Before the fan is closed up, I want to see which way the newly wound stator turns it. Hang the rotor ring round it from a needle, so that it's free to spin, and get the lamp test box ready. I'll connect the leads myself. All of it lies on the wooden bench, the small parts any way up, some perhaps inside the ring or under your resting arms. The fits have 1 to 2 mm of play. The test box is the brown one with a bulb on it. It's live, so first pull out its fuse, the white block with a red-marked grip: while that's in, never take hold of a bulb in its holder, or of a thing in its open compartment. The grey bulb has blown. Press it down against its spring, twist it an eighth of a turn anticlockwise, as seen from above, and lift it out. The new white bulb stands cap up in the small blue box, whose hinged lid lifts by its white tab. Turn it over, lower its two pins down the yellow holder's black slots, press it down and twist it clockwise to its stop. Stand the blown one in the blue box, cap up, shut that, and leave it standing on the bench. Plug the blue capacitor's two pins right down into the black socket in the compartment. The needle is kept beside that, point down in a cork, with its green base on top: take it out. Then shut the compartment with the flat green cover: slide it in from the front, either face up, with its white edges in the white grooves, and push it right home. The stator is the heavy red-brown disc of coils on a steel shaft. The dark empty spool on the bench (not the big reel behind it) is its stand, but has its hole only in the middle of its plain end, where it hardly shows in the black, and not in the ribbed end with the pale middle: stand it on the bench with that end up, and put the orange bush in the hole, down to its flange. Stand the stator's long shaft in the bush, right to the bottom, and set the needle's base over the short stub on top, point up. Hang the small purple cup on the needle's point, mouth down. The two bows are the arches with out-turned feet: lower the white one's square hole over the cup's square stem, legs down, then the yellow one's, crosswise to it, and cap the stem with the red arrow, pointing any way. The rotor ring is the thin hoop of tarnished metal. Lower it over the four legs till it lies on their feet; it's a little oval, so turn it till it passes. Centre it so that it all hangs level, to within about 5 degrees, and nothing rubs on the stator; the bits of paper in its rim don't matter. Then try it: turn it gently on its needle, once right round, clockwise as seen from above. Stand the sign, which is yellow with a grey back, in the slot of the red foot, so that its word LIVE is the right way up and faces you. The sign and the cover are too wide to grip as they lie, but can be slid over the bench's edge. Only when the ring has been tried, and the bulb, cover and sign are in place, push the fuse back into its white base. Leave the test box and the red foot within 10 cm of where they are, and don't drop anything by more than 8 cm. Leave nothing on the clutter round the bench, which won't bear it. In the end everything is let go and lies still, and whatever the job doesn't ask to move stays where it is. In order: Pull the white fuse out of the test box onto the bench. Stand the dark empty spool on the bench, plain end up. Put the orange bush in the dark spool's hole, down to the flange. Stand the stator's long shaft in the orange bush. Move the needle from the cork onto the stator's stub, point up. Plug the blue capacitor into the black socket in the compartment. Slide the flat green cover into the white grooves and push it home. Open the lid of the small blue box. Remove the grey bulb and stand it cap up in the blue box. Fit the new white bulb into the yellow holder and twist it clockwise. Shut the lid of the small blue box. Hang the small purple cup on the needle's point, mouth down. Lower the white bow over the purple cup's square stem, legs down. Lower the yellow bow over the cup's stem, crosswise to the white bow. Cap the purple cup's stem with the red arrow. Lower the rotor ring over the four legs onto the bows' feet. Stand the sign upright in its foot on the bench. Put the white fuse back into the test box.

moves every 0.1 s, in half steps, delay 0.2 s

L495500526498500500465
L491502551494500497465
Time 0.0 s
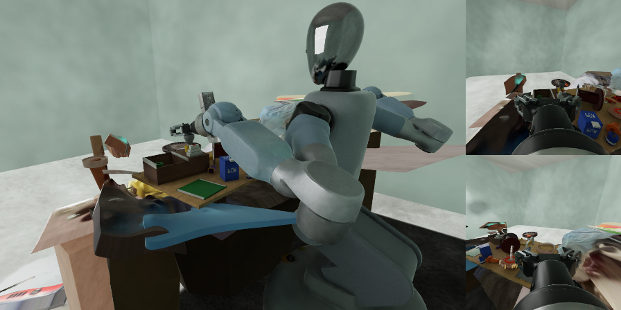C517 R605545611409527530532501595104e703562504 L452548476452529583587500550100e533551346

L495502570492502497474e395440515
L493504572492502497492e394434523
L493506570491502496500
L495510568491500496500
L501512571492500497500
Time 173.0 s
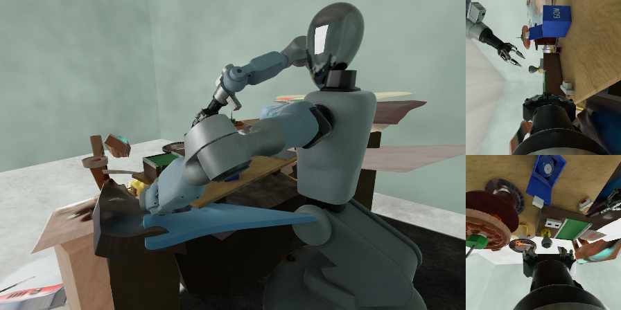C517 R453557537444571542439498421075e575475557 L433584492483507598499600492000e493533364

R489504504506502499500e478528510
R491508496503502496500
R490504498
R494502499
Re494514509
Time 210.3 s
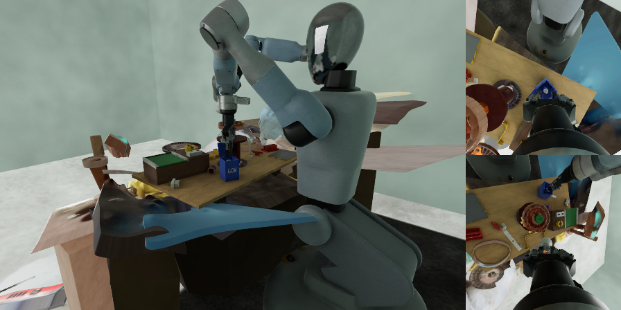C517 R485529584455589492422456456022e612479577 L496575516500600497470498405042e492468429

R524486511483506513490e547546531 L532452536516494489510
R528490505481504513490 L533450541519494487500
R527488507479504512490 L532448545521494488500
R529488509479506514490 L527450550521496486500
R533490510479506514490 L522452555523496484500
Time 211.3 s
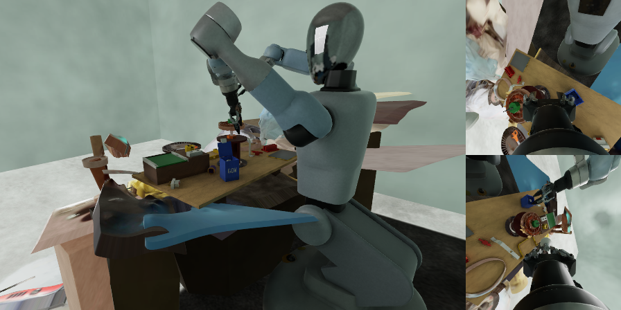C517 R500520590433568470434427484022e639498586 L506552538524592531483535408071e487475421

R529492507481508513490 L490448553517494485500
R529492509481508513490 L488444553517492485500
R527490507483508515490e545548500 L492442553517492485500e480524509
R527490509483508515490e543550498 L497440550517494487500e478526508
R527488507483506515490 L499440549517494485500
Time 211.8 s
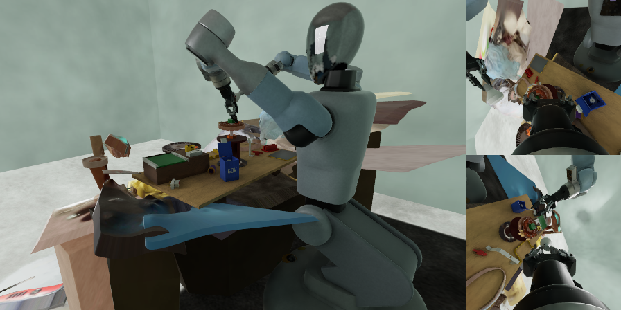C517 R508516594422552466444417502022e652508586 L503538552534581547495552415071e483479422

R525486507483506515490 L503440551517494485500
R525486507483506515490 L502444553517494485500
R525486507483506515490 L506444554517494485500
R525486507485506517490 L508448554515496484500
R525484509485506517490 L510450557517496483500e483526527
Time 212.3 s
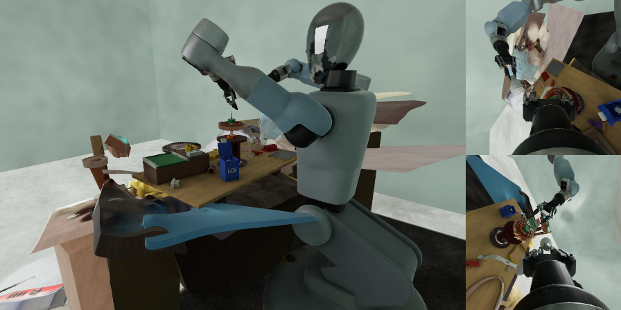C517 R514512597414536464456412517022e661517584 L503526563541569559506563423071e480483425

R525486507483506515490 L511452559517498483500e480530529
R521488506485504514490 L510454557517498483500
R516494503490502510490 L511456553515498484500
R510496502493502507490 L510466543512500488500
R508496501495502505490 L510472536510500490500
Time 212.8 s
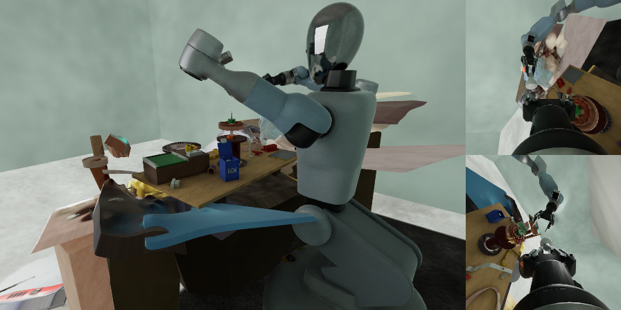C517 R521508600408519464469410531022e668523581 L504514578548552570519572433071e477487432

R506498501 L506480523507500493500
L507484520507500495500
L507484518505500495500
L509486516505502495500e493516515
L505486515505500495500e492516511
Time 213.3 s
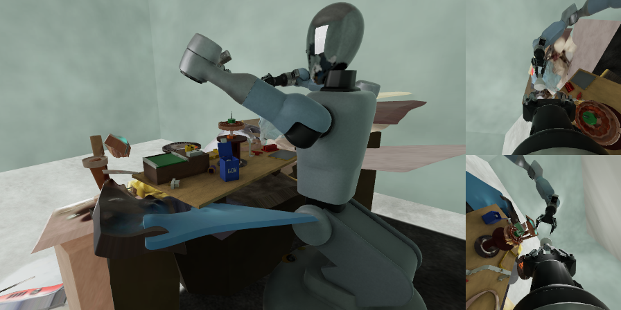C517 R522507600408517465471410532022e670524580 L505510584551545573523575438071e476490436

L504488513
L504490509503500496500
L506488509
L504492509503502496500
L506490509
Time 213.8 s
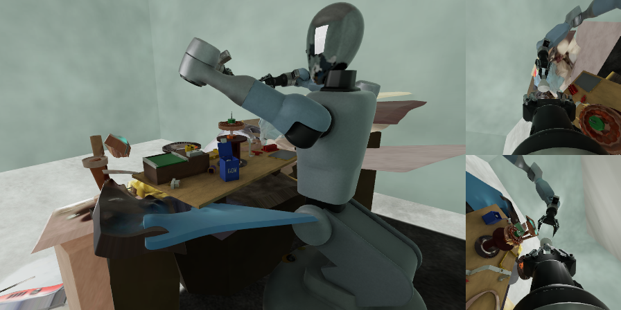C517 R522507600408517465471410532022e670524580 L505508586551542575526576440071e475491438

L505494507
L506494503
L506496501
L504496499
L504496499
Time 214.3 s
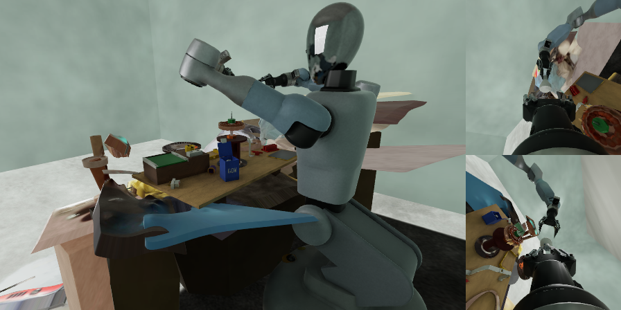C517 R522507600408517465471410532022e670524580 L506507587553541575526576440071e475492440

L504498501
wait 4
L510504512502498498500
L520508526504498499500
L519512518
L514512515
L509510518
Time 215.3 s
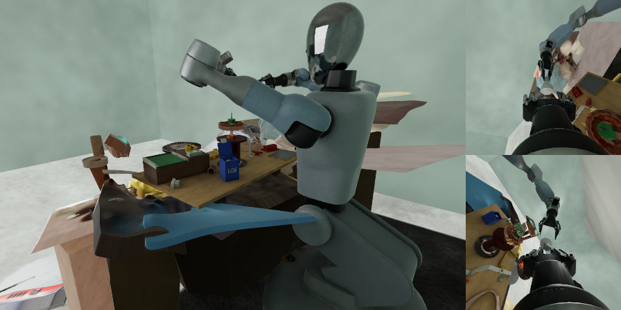C517 R522507600408517465471410532022e670524580 L509508590553539576527577442071e475492441

L512512521
L509510516
L506508513
L502506509e497510508
L502506509e495512507
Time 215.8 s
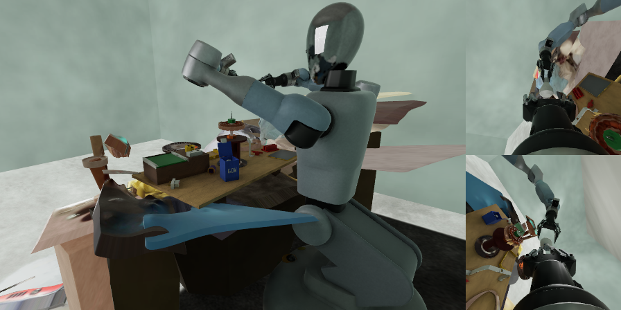C517 R522507600408517465471410532022e670524580 L511509594553539576527577442071e476492445

L504504509
L506506511
L506506511
L503504507
hold
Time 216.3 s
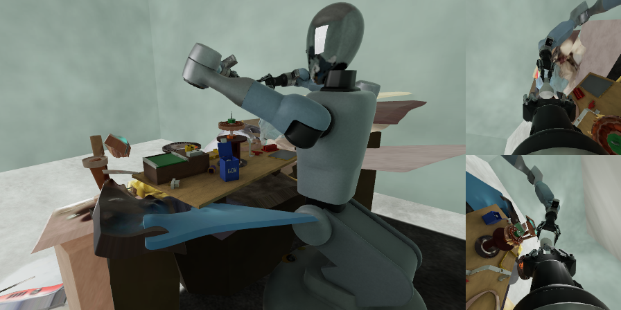C517 R522507600408517465471410532022e670524580 L513510597553539576527577442071e476493447

L498502502502500500460
L498502500502500500460
L498502498500500500460
L498500500500500500460
L498500500500500500460
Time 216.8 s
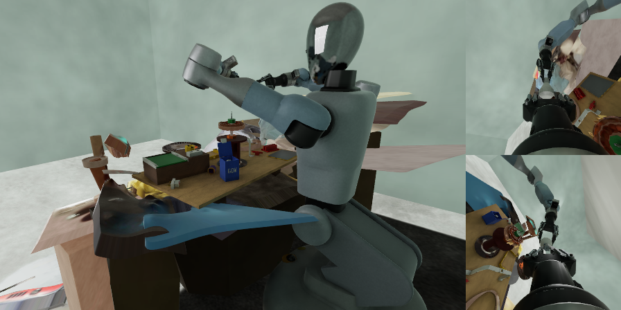C517 R522507600408517465471410532022e670524580 L513511597553539576527577442051e476494448

L498500500500500500460
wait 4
R500500500498500500518
R500502500498500500518
R500502502500500500516
R500502502500500500505
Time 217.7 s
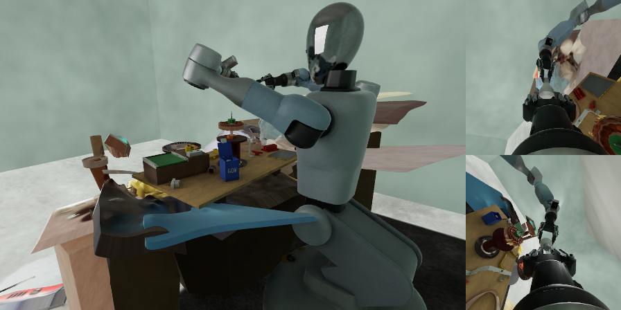C517 R522507600408516464471410533034e670524580 L513511597553539576527577442051e476494448

hold
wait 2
R517498507 L487510494494498509490
R532496512 L474518489491498517490
R553490522 L459518482487496526490
R565486524 L447524478484494532490
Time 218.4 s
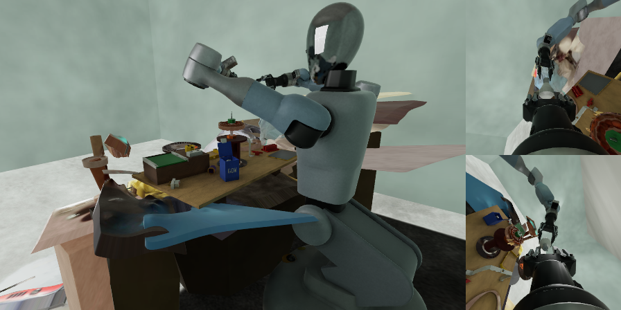C517 R525508601408517464471410533039e671525579 L510513596550544575523576440051e476492447

R543488520 L468510488492496519490
R531480530501508504500 L472510487493496517490e505492495
R535472541501512506500 L464522477487496524490e507488495
R532474538501510506500 L475508481490498519490
R523474539501512504500 L469508478490496521490
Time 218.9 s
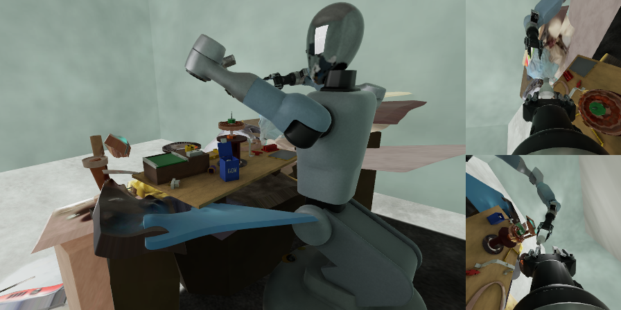C517 R537503610406514469475409534039e676529576 L499519590534563570508572431051e479486445

R522468547501516506500 L459520468485494528490
R517474532501510506500 L458518462482492531490
R506492509 L463516461482492533490
L463518461480494531490
L462518462480494531490e516480501
